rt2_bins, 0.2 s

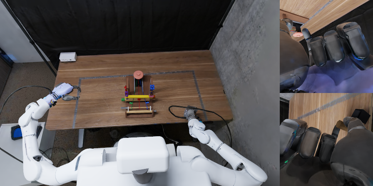R 360 -428 79, 29 -80 -52, -91 -40 11, 13, tips -56 -155 233, -55 -175 234, -27 -148 136, -6 -149 133, 15 -156 127. L 465 398 273, 18 -38 -91, 96 -14 25, 24, tips -53 155 228, -52 187 228, -23 156 128, -5 159 123, 14 165 116. Camera -113 17 1304, 48 -2 -87, -4 -100 0

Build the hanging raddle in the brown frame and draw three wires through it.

0 124 139 130 145 141 112 255 128 128 128 128 128 128 128 128 128 128 128 128 128 128 128 128 128 128 128 128 128 184 128 128 128 128 128 128 128 128 128 128 128 128 128 128 128
